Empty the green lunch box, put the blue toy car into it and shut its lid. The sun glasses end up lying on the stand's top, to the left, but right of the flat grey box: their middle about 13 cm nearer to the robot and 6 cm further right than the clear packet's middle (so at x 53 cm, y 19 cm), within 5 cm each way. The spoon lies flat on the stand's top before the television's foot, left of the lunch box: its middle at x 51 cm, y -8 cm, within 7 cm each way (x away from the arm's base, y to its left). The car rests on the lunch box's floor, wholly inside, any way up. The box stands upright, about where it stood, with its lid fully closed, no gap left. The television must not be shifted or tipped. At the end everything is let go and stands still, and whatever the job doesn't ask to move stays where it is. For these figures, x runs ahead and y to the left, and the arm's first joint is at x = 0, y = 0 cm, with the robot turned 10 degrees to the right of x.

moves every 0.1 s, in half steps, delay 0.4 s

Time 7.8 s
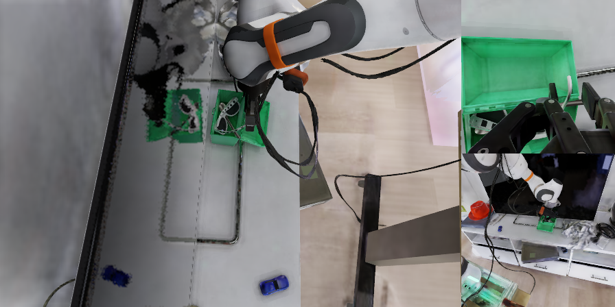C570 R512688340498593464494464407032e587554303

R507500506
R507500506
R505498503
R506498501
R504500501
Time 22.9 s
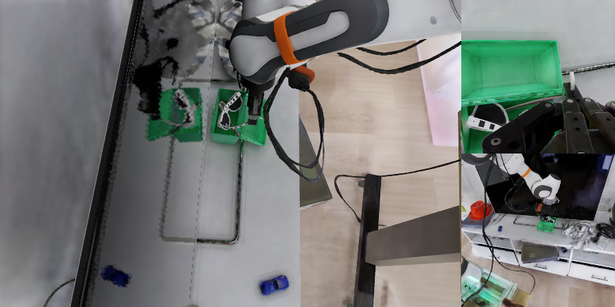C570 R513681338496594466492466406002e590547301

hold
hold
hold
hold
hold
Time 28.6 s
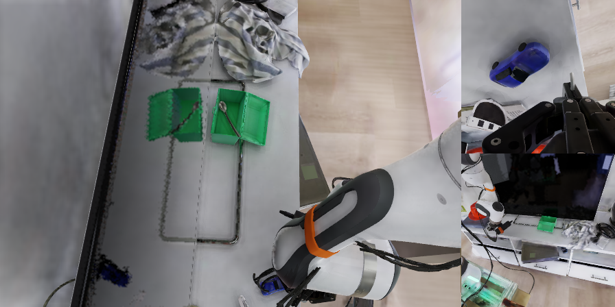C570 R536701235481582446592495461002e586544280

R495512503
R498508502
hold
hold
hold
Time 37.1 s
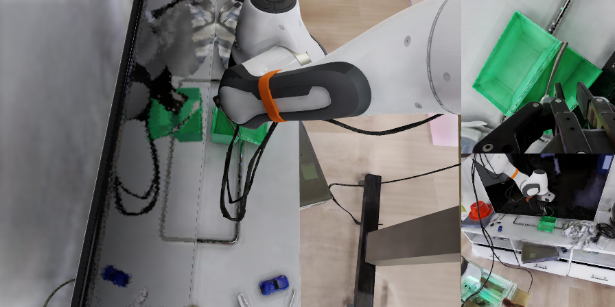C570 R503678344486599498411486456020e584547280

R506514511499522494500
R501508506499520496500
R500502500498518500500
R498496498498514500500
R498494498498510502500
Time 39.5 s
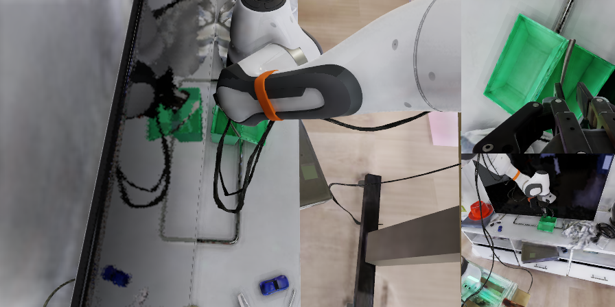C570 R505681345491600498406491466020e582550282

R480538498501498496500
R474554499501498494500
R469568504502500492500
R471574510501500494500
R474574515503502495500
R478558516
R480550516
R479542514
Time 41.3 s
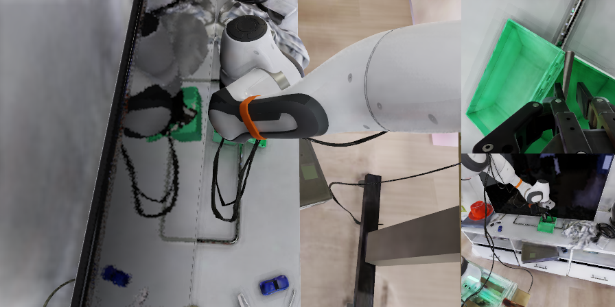C570 R503697343495600496407494465020e577561284

R485518515506502501500
R487518514
R492514511
R494508507
R497502504
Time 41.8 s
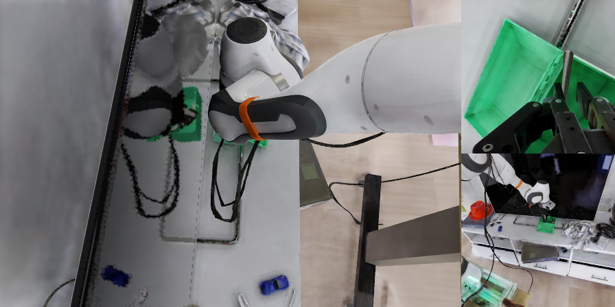C570 R502698343495600496406494465020e577562284

R500496502
R502494502
R504494501
R506496501
R506496499
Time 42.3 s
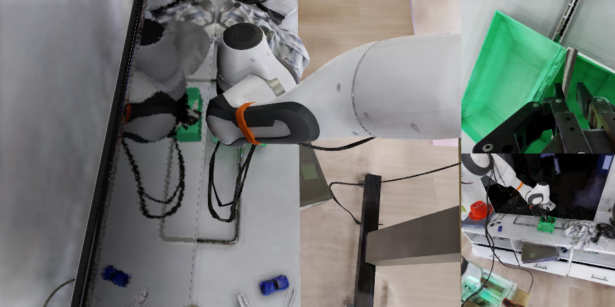C570 R501700345494600498406494466020e576565284

R504496499
R504496499
R504496499
R504496499
R504496499
R505496497
R505496497
R505496497
R505496497
R505496497
R505498497
R505498497
R505500497
R503500496498500500480
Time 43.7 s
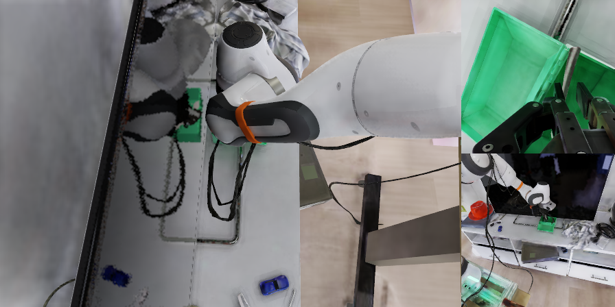C570 R500700345494600498406494466020e576565284

R503500496498500500480
R501500496500500500482
R498500498500500500492
R498500498500500500494
R498500500500500500494
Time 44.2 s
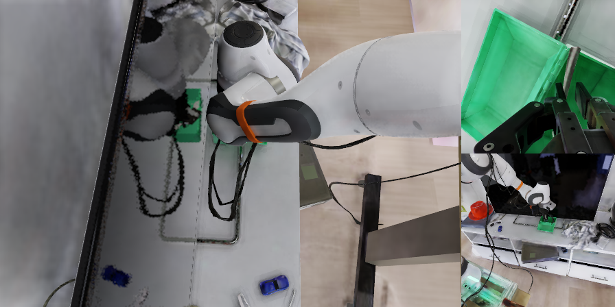C570 R501700345494600498406494466013e576565284

R500500500500500500494
R500502500
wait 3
R505490497
R509480494
R512458490
R512438490
R517420485
R524408482
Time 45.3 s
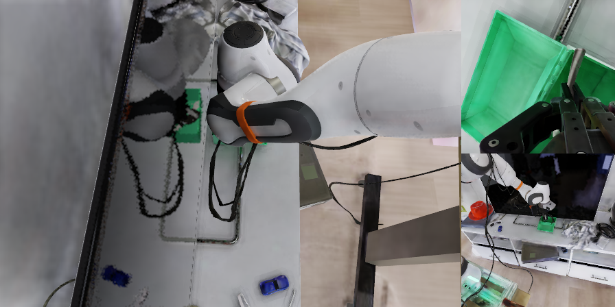C570 R501699344495600498406494466006e576563283

R531404480
R537402477
R530428482
R523456486
R514480491
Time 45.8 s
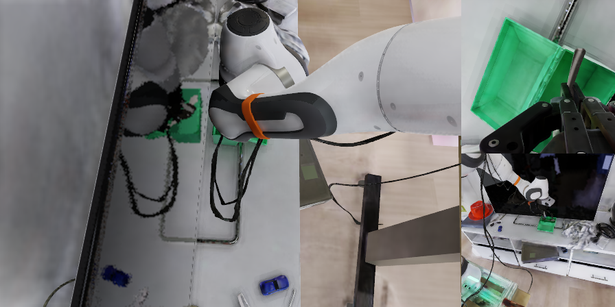C570 R503687343494600498406494465006e579555280

R509496498
R504502501
hold
R497498504
R495498505
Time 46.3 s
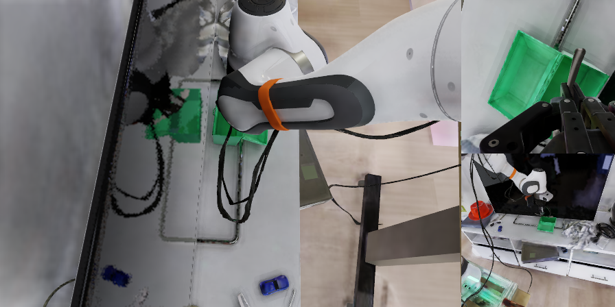C570 R507678340494600497406494465006e584546278

R495498503
R495498503
R495498503
R495498503
R495498503
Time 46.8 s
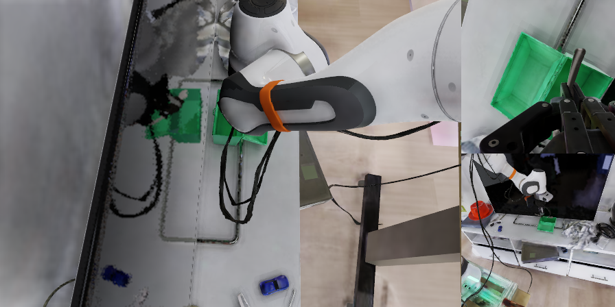C570 R508678340495600497406495465006e584546278

R495500503
R497500504
hold
hold
hold
R512504474506500501494
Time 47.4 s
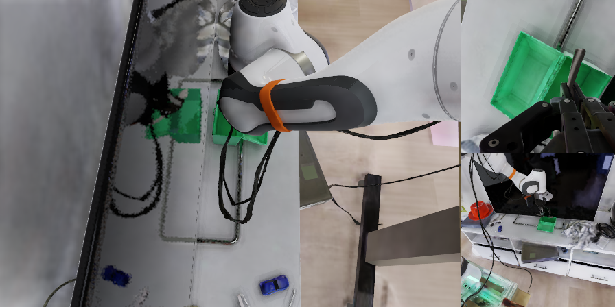C570 R507678340495600498406494466006e584546277

R525508448514498503494
R540510423520498504494
R542508427516498503494
R551504423516498503494
R554500425516498503494
R561500423517498506494
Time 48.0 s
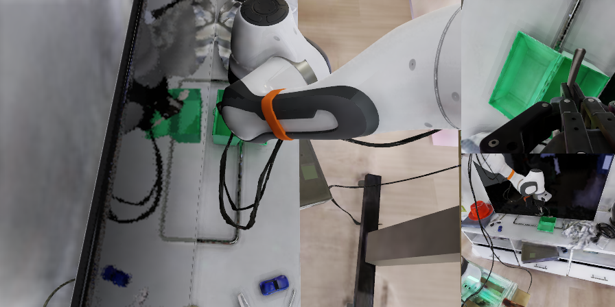C570 R507679337493600503407495465006e585545274

R553498439514498503494
R554504436514498503494
R554508436516498503494
R555512432519498506494
R556524426519498506494
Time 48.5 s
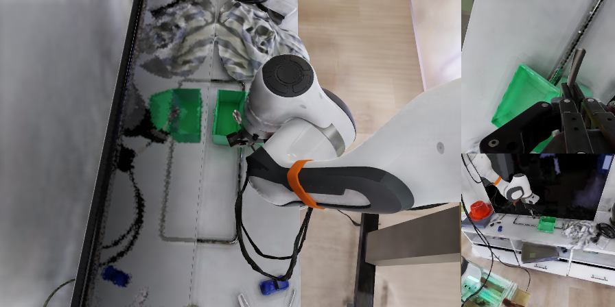C570 R513681322490598515408496462006e587541261

R556536426518500504494
R552538437516500503494
R545554452516500503494
R538568463516502503494
R535574470514502503494
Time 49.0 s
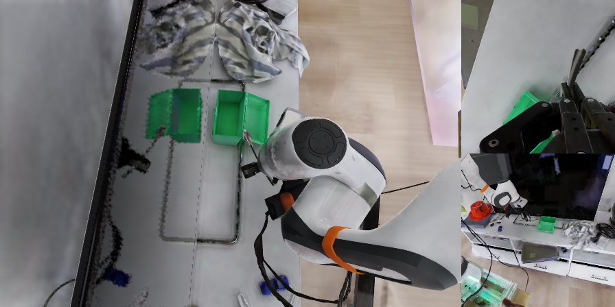C570 R520684310487596524409498459006e590540251

R526562485512502502494
R520558494510502502494
R513552498505504503494
R508548500504504503494
R504544501
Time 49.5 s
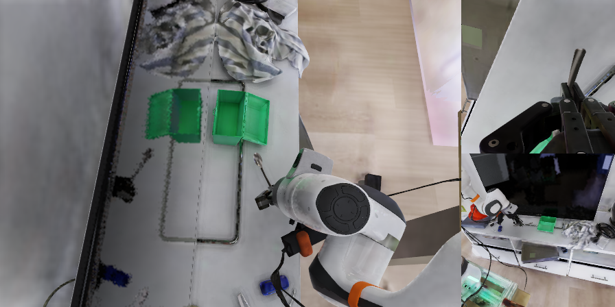C570 R527694297485593532409500458006e591546240

R501540504
R498538510
R498536512
R498536512
R498536512
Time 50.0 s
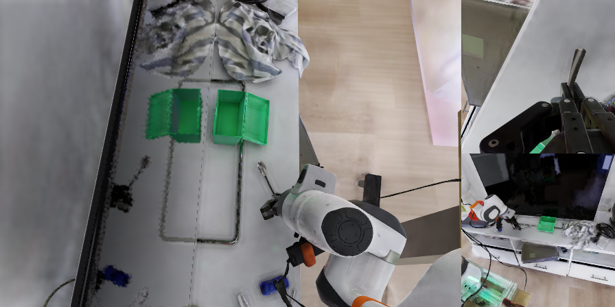C570 R529700295484592535410501457006e588551237

R498534510
R500528510
R500522510
R500518510
R500516510
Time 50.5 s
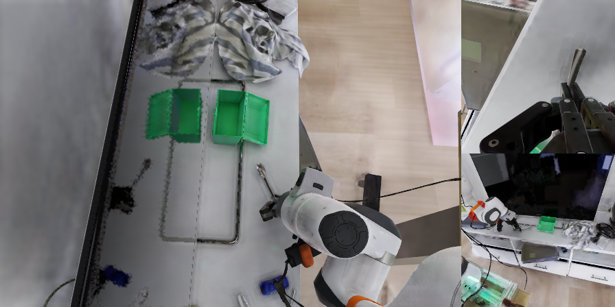C570 R529704295484592535410501457006e586554237

R500514508
R500512508
R500510508
R499504504
hold
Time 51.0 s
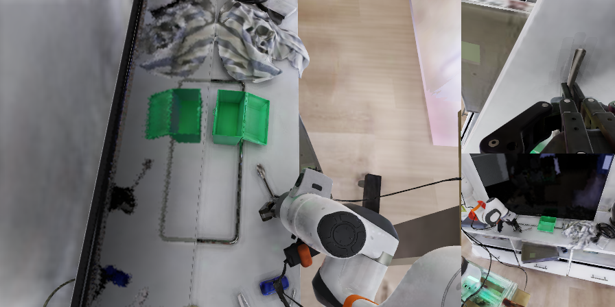C570 R529705296484592535409500458006e585556238

hold
hold
hold
hold
hold
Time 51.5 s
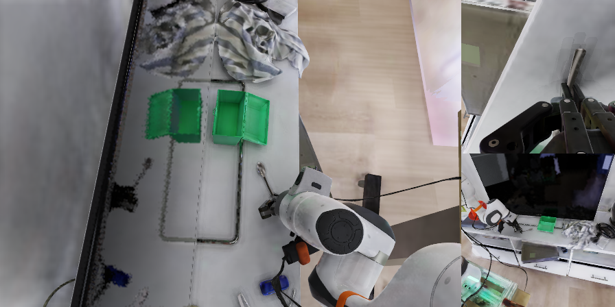C570 R528707297484592535409500459006e584557239

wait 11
R502498498500500500518
R502498498500500500518
R504498499500500500517
R504500501500500500509
hold
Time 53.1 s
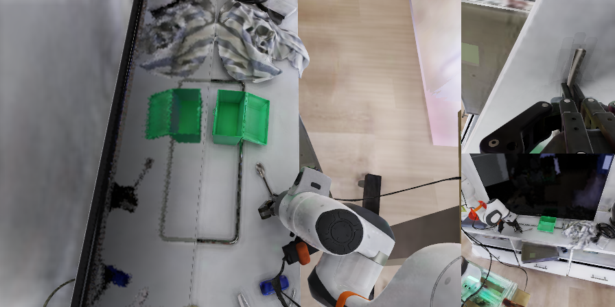C570 R528707297484592535409500459006e584557239

hold
hold
hold
hold
hold
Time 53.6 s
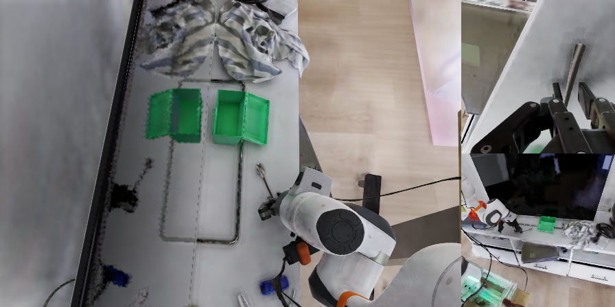C570 R529707297484592535409500459024e585556238

hold
R498484502
R500468502
R498442481498500500505
R500420461495502497505
R503420433489504494513
R506430411484506491509
R509452426486508491508
R511474427484510491512
R511490427484512491512
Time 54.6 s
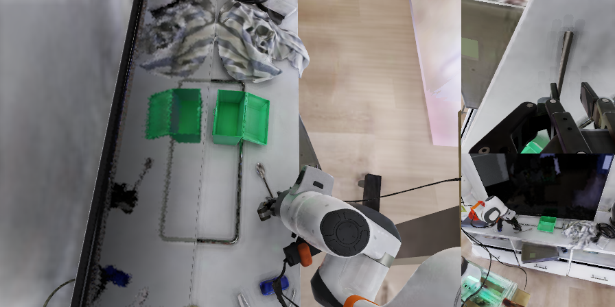C570 R527700295483592534409499458030e588552237

R507498434484512491512
R502500423484514491520
R497502414482514490512
R493502417481514492511
R492502411481514492514
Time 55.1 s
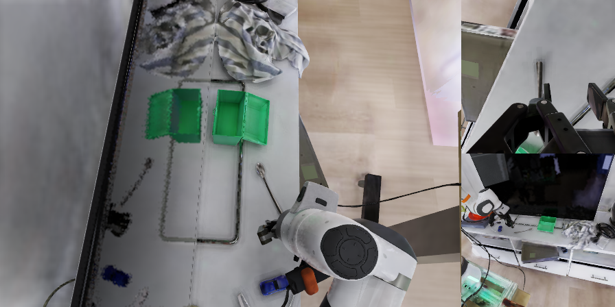C570 R528693278488596524409499459050e597544231

R492504411481514492512
R493504415482512490510
R492504437487510493500
R492504447489510494512
R495504454489510494512
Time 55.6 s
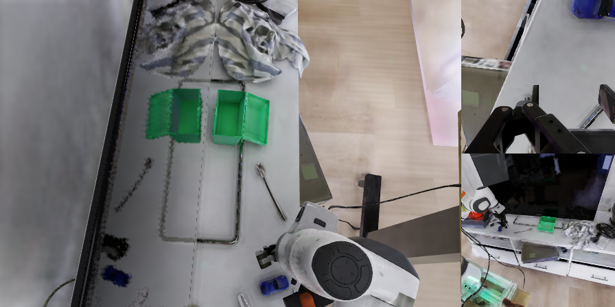C570 R528693265492599515407499463069e599541230

R497504456489510492511
R496504458491510492500
R495504464491510492500
R494504468493510494500
R496504471493510494500
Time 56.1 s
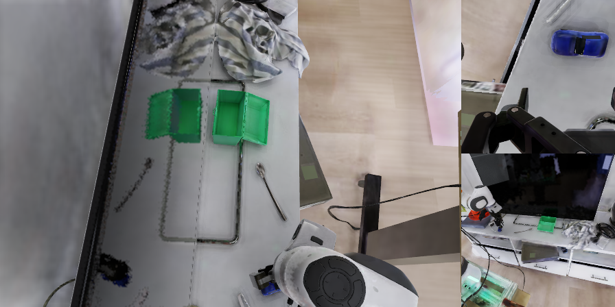C570 R528693253495600508406498465087e600541230

R495506473493510494500
R497504473493510494500
R496504479495510495500
R497504485495508495500
R496504489497508493500
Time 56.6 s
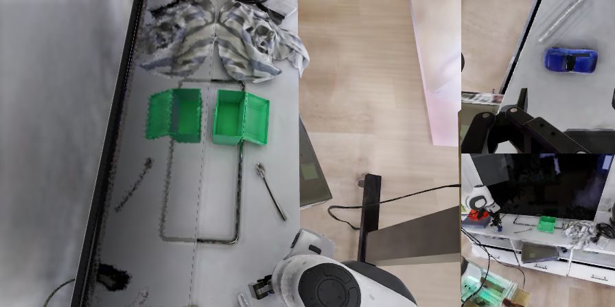C570 R528693249497600504406498466087e601540230

R498504491497508493500
R495504493497508495500
R497504495497508495500
R496504499499506496500
R496504501
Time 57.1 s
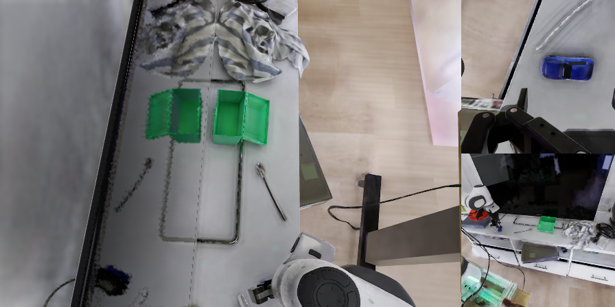C570 R528693247497600503406498467087e601540230

R495504503
R497504505
R499506506
R501506506
R501506506
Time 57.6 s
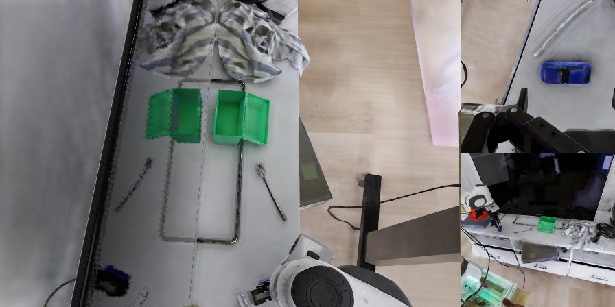C570 R527693245499600501404499471087e600541230

R499502506
hold
hold
hold
hold
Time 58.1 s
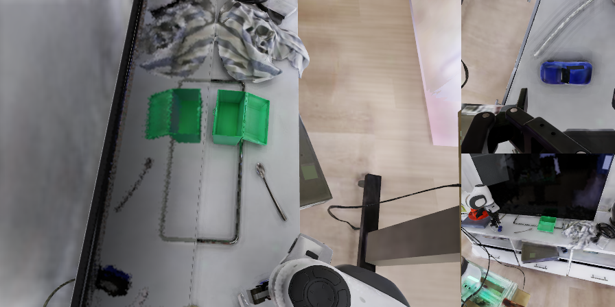C570 R527694246500600501404500471087e600541230

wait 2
R498522491
R497542487500504500500
R495550485
R495558485
R492556488
R489550492497504504500
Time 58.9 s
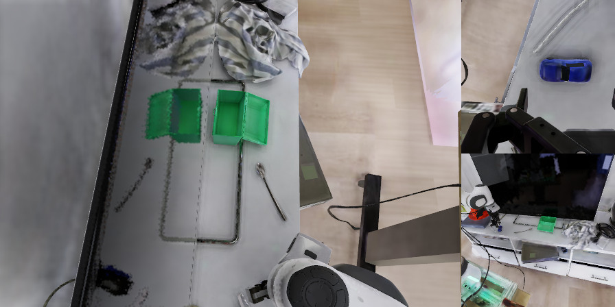C570 R527695246500600502405501470087e599543230

R487538493497504505500
R487532495496504507500
R489528496494504507500
R491528494495504505500
R493526496495502505500
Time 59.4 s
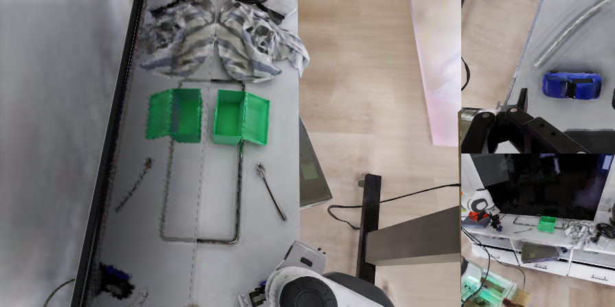C570 R528703244502600504404503471087e596548227

R491526496497502505500
R491524496496500507500
R491518496496500507500
R493514496496500507500
R492510498495500505500
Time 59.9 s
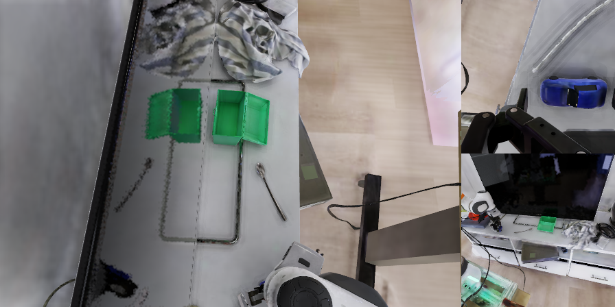C570 R528707244503600503404503472087e595551227

R493506496495500505500
R491506496495500505500
R493506496495500505500
R494506499497498505500
R496504499
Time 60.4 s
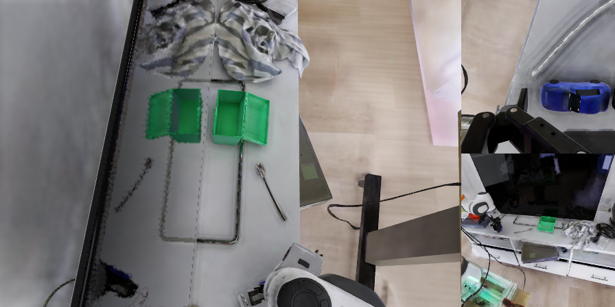C570 R528708244502600504404503473087e594552227

hold
hold
hold
hold
R500500500500500500460
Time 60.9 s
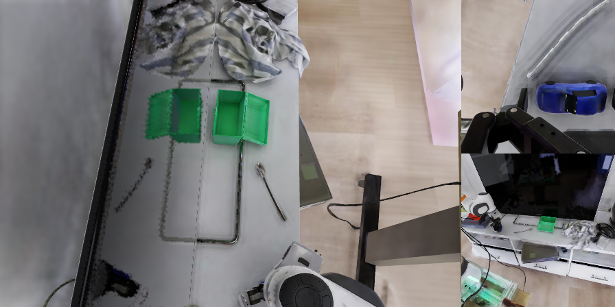C570 R527709244500600502404500473087e593552228

R500500500500500500460
R500500500500500500460
R500500500500500500460
R502500500500500500460
R502500500500500500460
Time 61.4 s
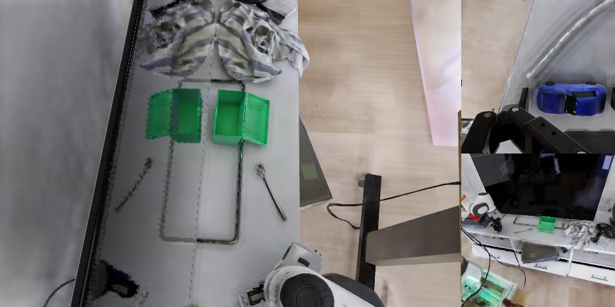C570 R527709244499600502404500472075e593553228

R502500500500500500460
hold
hold
hold
hold
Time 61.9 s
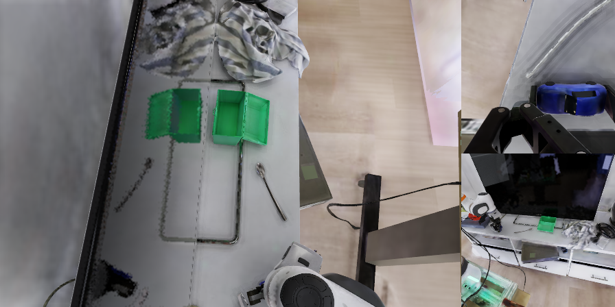C570 R526709244499600502404500472069e593551229

R501478504
R501458506
R499430524
R497404542
R502384558
R511376566499498494490
R519404545498498491490
R528434522498498491490
R532462503498498491490
R531480496500498492490
R527486495500498492490
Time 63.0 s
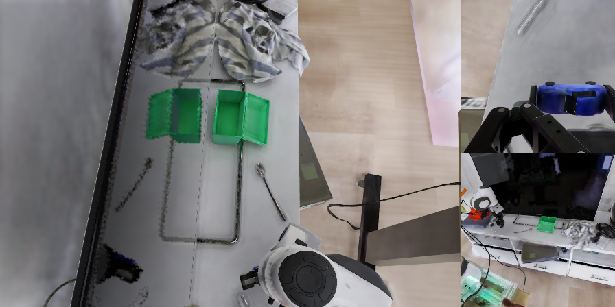C570 R521694254496600503404497473069e596545232

R523486497502498492490
R516484499
R510484500
R506490499
R502494498
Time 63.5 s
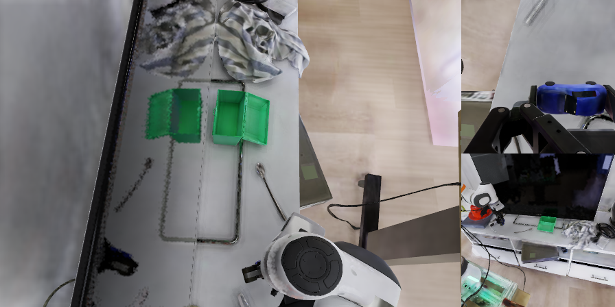C570 R524691255498600502404499472069e599540234

hold
hold
R498504502
R498504502
R498504502
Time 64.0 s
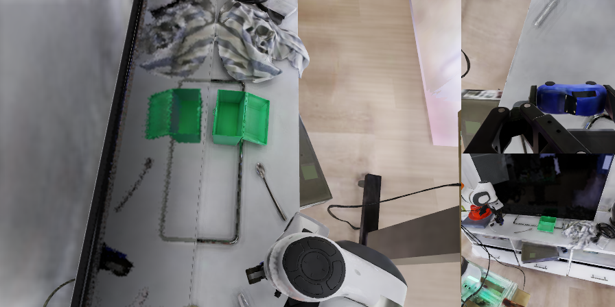C570 R525689254500600502404500472069e600538234

R498504502
R498504502
R498504502
R498504502
R498504502
R498504502
R498504502
R498504502
R496504499
R496502499
R496500499
R494500499
R494500499
R488498528500488502490
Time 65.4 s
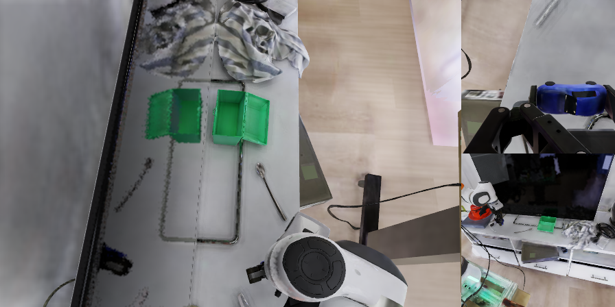C570 R526689255500600502404501473069e600538234

R484496558502478502490
R479494581501470504490
R475492601501466504490
R472492605501464504490
R474492597501462504490
R473492592501462504490
R474494589501460506490
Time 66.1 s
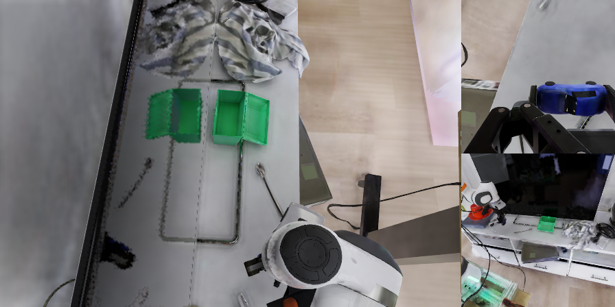C570 R523689263499600503407500463069e598539237

R474494585501460506490
R474494587501460506490
R473494590501460504490
R474494587501462504490
R471494590501460506490
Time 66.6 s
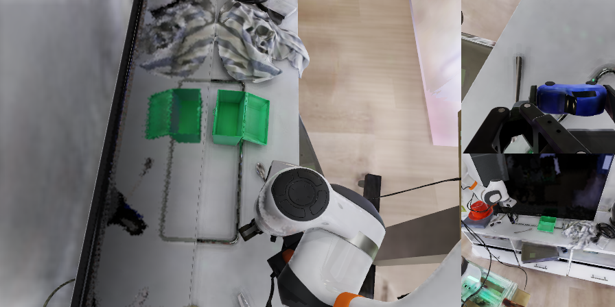C570 R519687281496600505417499445069e593539246

R471494590501460506490
R472496588503460507490
R471496590503460507490
R471496592503460507490
R469496590503462507490
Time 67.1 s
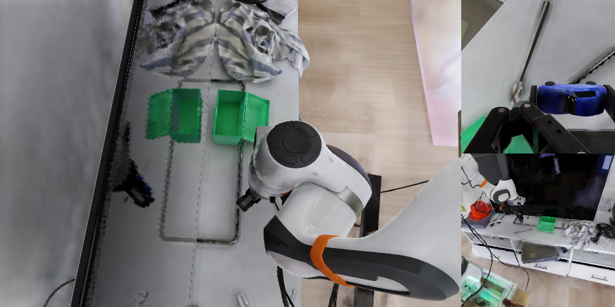C570 R515686298493600504431499428069e590539256

R469496592503460507490
R469496594503460505490
R469498590503460505490
R469498590501460504490e494516578
R469498590501460504490e496518581
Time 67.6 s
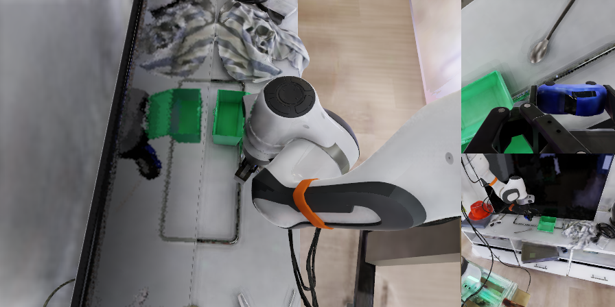C570 R512684313490599504446498416069e588540266

R470496588499462504490
R471498590499460504490
R469502590499456504490
R472504576499460504490
R472524568497470504490
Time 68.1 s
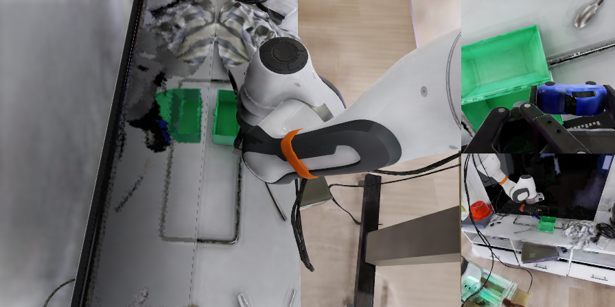C570 R507683333487599505467500406069e586543279

R472544558498478502490
R471564541498486502490
R472572529498490502490
R476560516498492502490
R476552509498492502490
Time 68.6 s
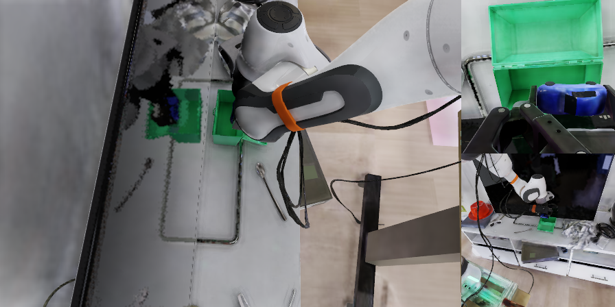C570 R504685347484599503485501401069e585548289

R476542507499494504490
R478534508499494504490
R480528508499494506490
R484524509499496506490
R486520509499496506490
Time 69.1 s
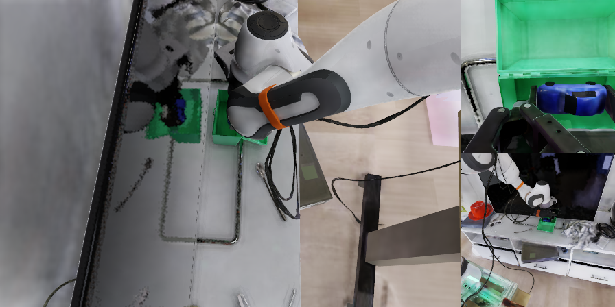C570 R503695350486599503487501401069e582557293

R486518509499496506490
R486518507499496506490
R487518505501496506490
R489514506501496506490
R489508506501496506490
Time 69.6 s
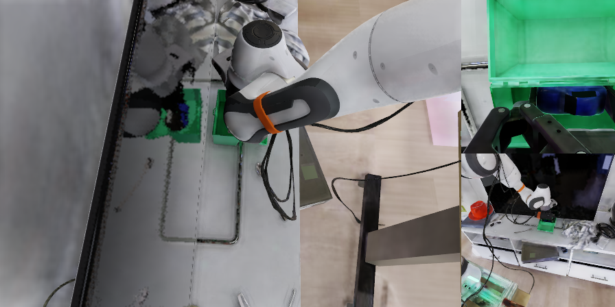C570 R502701350486599502488500401069e580561294

R488502508501496506490
R486498507499496506490
R486498507499496506490
R489498506499496506490
R491498506499496506490
